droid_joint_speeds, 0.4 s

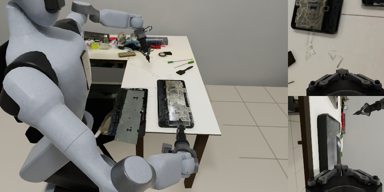R joints -6 63 -68 58 -46 33 36, 527 91 44, 15 98 -10, 1 10 100, 3. L joints 142 -7 -98 -78 -8 -15 61, 391 626 111, 29 -13 -95, -95 -13 -28, 0. Camera 300 -619 775, 3 78 -62, 100 -4 0

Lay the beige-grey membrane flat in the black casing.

[0.07, 0.01, -0.12, -0.01, 0.06, -0.02, -0.04, 1.00, 0.00, 0.00, 0.00, 0.00, 0.00, 0.00, 0.00, 1.00]
